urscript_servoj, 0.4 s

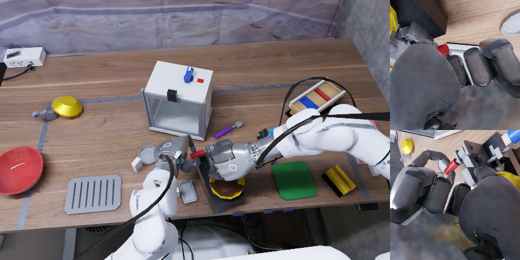R joints -36 -64 -30 -128 -106 55 -25, 406 -77 112, 60 21 -77, 31 -95 -1, 12, tips -28 -146 245, -28 -167 246, -9 -135 152, 11 -139 143, 32 -146 135. L joints 57 27 50 -133 67 58 -37, 443 -11 101, 16 -47 -87, 95 31 0, 14, tips -19 155 237, -19 177 238, 0 141 147, 18 145 139, 35 150 128. Camera 36 32 885, 53 -5 -84, -10 -100 0
servoj([-0.6305, -1.1175, -0.5300, -2.2267, -1.8555, 0.9592, -0.4294]) # right
rq_move(223) # right
set_thumb([-0.028, -0.146, 0.245]) # right
set_index([-0.028, -0.167, 0.246]) # right
set_middle([-0.009, -0.135, 0.152]) # right
set_ring([0.011, -0.139, 0.143]) # right
set_little([0.032, -0.146, 0.135]) # right
servoj([0.9916, 0.4699, 0.8710, -2.3204, 1.1758, 1.0206, -0.6410]) # left
rq_move(219) # left
set_thumb([-0.019, 0.155, 0.237]) # left
set_index([-0.019, 0.177, 0.238]) # left
set_middle([0.000, 0.141, 0.147]) # left
set_ring([0.018, 0.145, 0.139]) # left
set_little([0.035, 0.150, 0.128]) # left

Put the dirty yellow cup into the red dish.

servoj([-0.6320, -1.1297, -0.5254, -2.2220, -1.8626, 0.9514, -0.4359]) # right
rq_move(255) # right
set_index([-0.027, -0.167, 0.246]) # right
servoj([0.9931, 0.4431, 0.8670, -2.3033, 1.1919, 1.0094, -0.6508]) # left
rq_move(255) # left
set_index([-0.019, 0.176, 0.237]) # left
